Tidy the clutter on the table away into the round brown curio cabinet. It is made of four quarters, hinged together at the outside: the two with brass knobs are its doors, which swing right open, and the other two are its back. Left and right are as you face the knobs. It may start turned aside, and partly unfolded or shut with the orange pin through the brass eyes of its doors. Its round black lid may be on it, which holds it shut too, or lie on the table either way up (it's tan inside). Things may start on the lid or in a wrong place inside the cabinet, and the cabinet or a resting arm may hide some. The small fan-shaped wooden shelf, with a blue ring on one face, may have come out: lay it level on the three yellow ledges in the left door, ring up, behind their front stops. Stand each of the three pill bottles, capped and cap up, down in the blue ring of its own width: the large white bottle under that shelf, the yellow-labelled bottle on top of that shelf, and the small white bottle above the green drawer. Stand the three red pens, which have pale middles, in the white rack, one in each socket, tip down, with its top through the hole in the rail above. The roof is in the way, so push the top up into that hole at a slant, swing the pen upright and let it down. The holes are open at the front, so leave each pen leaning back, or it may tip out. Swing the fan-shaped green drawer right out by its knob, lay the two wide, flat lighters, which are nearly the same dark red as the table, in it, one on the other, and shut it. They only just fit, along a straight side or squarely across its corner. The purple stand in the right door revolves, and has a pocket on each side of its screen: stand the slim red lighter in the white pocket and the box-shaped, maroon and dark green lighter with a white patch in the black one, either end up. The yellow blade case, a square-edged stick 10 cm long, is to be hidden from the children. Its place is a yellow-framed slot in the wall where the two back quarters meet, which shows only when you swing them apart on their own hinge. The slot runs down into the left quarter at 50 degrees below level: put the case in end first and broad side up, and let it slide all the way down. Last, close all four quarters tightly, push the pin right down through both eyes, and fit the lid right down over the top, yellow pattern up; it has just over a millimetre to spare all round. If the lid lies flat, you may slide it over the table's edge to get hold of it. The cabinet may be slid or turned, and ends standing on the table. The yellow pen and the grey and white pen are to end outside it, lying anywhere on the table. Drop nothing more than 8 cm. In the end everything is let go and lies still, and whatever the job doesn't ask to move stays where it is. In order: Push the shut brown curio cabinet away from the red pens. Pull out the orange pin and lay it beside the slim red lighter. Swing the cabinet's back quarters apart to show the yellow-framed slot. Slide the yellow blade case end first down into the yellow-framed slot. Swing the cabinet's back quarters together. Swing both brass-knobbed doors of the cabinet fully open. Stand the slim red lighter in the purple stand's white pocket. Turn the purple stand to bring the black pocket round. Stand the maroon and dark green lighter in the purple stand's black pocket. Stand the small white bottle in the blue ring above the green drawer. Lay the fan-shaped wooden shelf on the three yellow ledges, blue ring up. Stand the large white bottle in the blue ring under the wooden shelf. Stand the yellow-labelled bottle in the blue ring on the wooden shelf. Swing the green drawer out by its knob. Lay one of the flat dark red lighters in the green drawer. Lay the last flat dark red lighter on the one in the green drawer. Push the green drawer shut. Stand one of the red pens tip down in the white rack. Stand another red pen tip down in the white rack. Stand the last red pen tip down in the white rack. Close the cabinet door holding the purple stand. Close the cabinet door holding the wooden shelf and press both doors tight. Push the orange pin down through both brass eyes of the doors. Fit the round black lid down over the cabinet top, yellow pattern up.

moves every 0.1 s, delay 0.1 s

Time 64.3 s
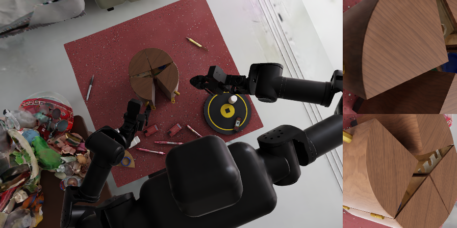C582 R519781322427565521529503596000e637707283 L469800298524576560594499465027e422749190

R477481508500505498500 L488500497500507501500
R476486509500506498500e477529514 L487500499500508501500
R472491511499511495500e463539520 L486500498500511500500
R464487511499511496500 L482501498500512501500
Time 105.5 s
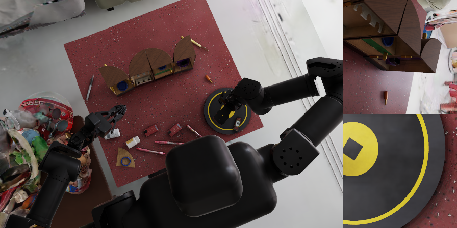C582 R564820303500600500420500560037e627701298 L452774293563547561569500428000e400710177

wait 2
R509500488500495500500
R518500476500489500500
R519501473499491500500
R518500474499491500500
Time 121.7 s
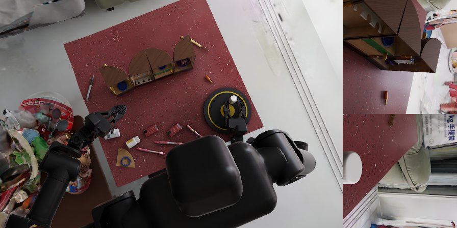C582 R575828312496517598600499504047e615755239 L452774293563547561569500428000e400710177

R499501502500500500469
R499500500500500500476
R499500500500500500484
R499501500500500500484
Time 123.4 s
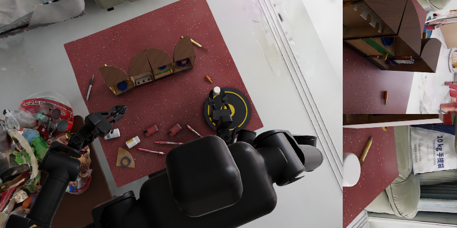C582 R550810320487517598599499514033e620752245 L452774293563547561569500428000e400710177

R463490510500496501490
R474492507500497501490
R474492507500497501490
R469493508500496500490
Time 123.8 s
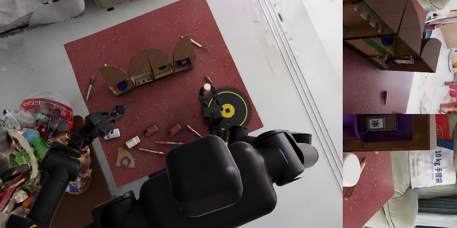C582 R538807323482517597598499519033e617754247 L452774293563547561569500428000e400710177

R462490510500496501490e484510502
R474493507e488507500
R475492508500498501490
R470491510500496500490
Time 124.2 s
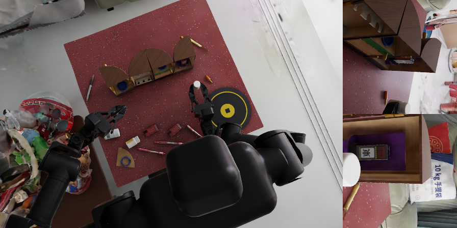C582 R527805325477518596597499523033e612757249 L452774293563547561569500428000e400710177

R463489511500496501490
R474492507
R474493507500497501490
R469493508500496501490
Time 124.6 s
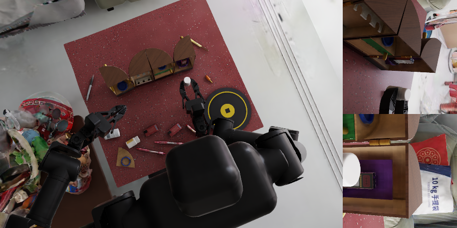C582 R515802329473518595596499527033e607759252 L452774293563547561569500428000e400710177

R465490510501496501490
R474494507
R479495506500498500490e487505501
R480496505499497500490
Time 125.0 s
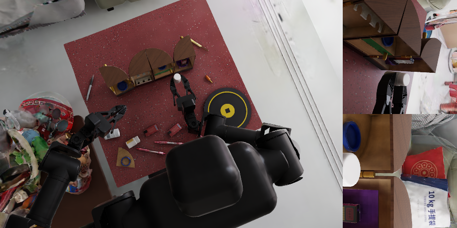C582 R504799331469517593595500532033e600761254 L452774293563547561569500428000e400710177

R482494506
R485495505500499501490
R488497504
R491498503500499500490
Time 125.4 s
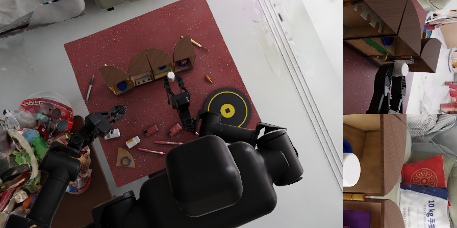C582 R498797333467518593594500534033e596762255 L452774293563547561569500428000e400710177

R491498502
R491498502500498500490
R490499502
R491498502
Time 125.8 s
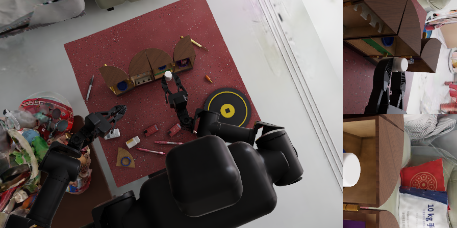C582 R495797334465518592594500535033e595763256 L452774293563547561569500428000e400710177

R493499501
R497499500
R498500500
hold
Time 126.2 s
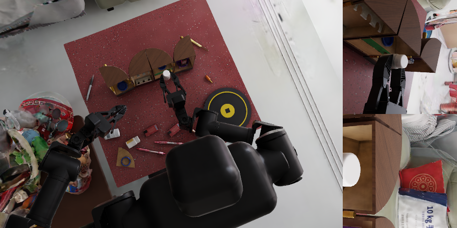C582 R493796334465518592593500536033e593763257 L452774293563547561569500428000e400710177

hold
R493500512
R489500522499499500490
R492498521
R495499518
R494500516
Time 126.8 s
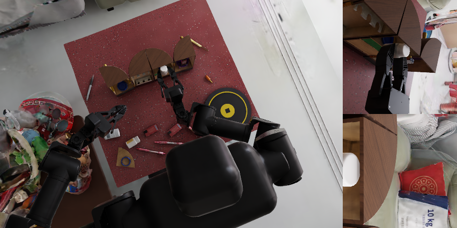C582 R490796341464518591593500537033e590763260 L452774293563547561569500428000e400710177

R495499517
R496499514
R497500510
R497499509
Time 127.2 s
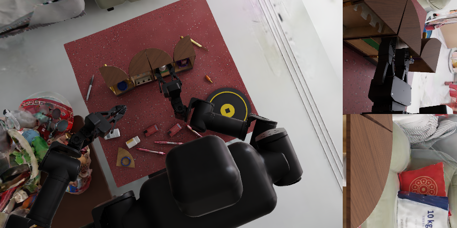C582 R488796346464518591593500537033e587763262 L452774293563547561569500428000e400710177

R497499507
R498499507
R499500504e499498507
R500500502e500498507
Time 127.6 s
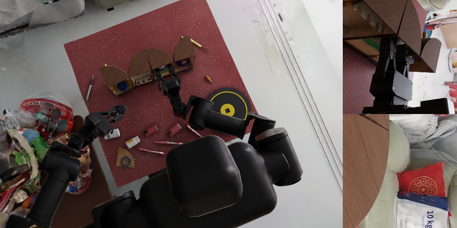C582 R487796348464519591593500537033e586763263 L452774293563547561569500428000e400710177

R500502501
R500505500
R500504500
R498502500
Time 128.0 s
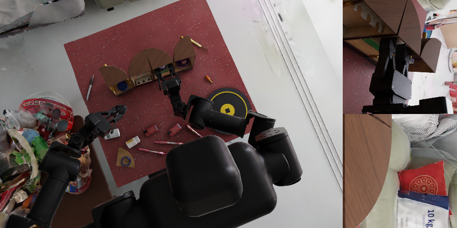C582 R487798349464519592593500536033e586763264 L452774293563547561569500428000e400710177

hold
hold
hold
hold
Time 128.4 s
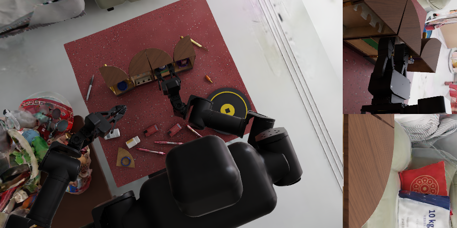C582 R487798349464519592593500536033e585763264 L452774293563547561569500428000e400709177

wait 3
R500500500500500500514 L499510488496497502540
R500500500500500500507 L497519477492493503540
R500500500500500500505 L499524470490492504540
R502500493 L500525468490492504540
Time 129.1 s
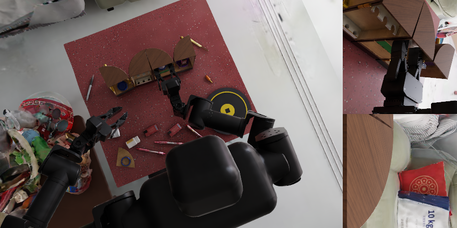C582 R487798349464518592593500536039e585763264 L451779288557553563575498433030e399702177

R505500486 L500524467490492504528
R507501482 L499524468491492503518
R508502483 L500524469491492503507
R508502483 L499525468490491504500
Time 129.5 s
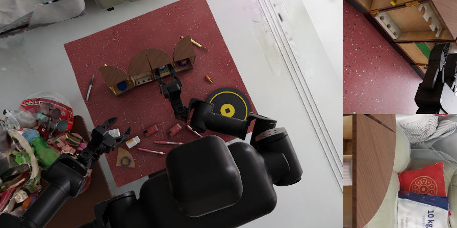C582 R488797344464518592593500537039e588763262 L449788276546564562583495444063e397691179

R508502483 L499523469490492504500
R509502482500498499500 L499523469490492504500
R509500481499496499500 L498523469490491504500
R510500481499496499500 L499522469491491503500
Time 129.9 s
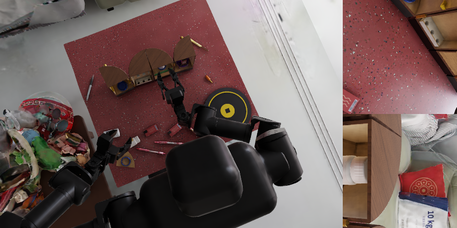C582 R491797338462518591592500538039e593762260 L448797265533574558590494456064e397688180

R510499484498493498500 L499523469491491503500
R510499486497489497500 L499524468490491504500
R511497490497488497500 L500522470490492503500
R510496489497488497500 L500522470491492503500
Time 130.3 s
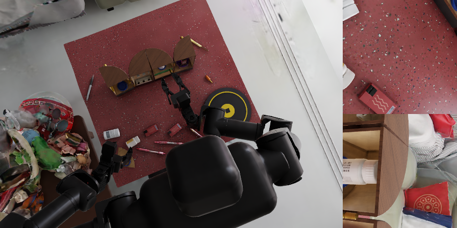C582 R495796332452522585587498549039e603759261 L446807253521583551595495469064e397689180

R511496489497488497500 L498523470491491504500
R510496489497489497500 L500523469491491503500
R510497489497489496500 L500522471491491503500
R510496489497488496500 L498523469490491504500
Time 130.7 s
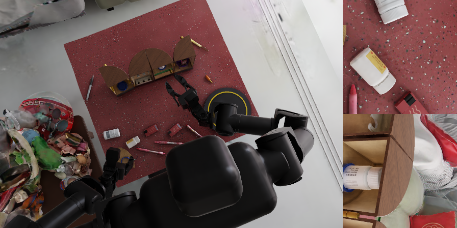C582 R498795328439527575577497564039e615751266 L445815241511590543598497482064e398695177

R511495491497488497500 L498522470491491504500
R512493490497486497500 L499513482495495502500
R514492489497484496500 L501505493
R515492488497483495500
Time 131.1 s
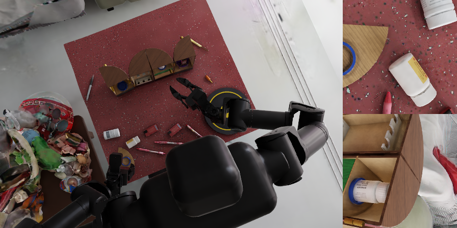C582 R502793322427534560563497578039e625741270 L445822232503594534600500491064e399700175

R515492488497483495500
R514492489497484495500
R512493492498487496500
R509493494498490497500
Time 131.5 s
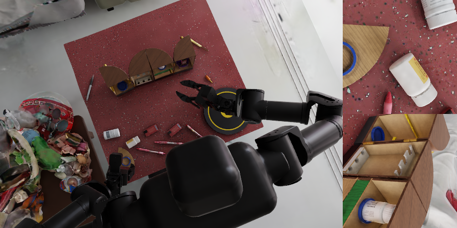C582 R508791317418541539542498591039e633728275 L445822232503594534600500491064e399700175

R506496497499495498500
R505497499499496499500
R505498496498494499500
R506497498499494498500
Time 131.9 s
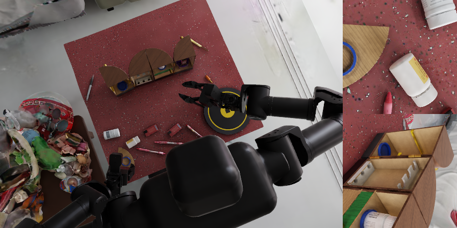C582 R510789314415544529532499595039e635723277 L445822232503594534600500491064e399700175

R506496498500494498500
R506496496499494498500
R505497498499496499500
R502498500
